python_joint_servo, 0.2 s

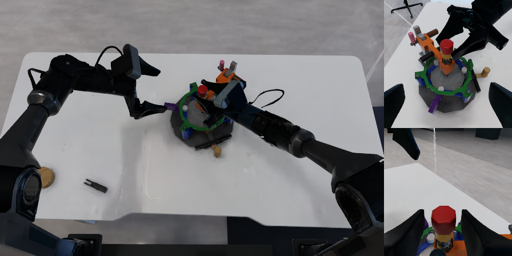R joints 27 104 -52 -40 -37 25, 394 -11 183, 61 75 -26, 78 -62 2, 41. L joints -5 100 -76 -60 65 98, 373 103 226, 18 -80 -57, -98 -22 0, 99. Camera 2 1 852, 40 2 -92, 2 -100 -1
right.servo_j([0.467, 1.812, -0.910, -0.691, -0.640, 0.429])
right.gripper.move(0.041)
left.servo_j([-0.090, 1.740, -1.324, -1.051, 1.131, 1.712])
left.gripper.move(0.099)

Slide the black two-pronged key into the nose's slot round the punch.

right.servo_j([0.446, 1.769, -0.868, -0.722, -0.648, 0.445])
left.gripper.move(0.100)
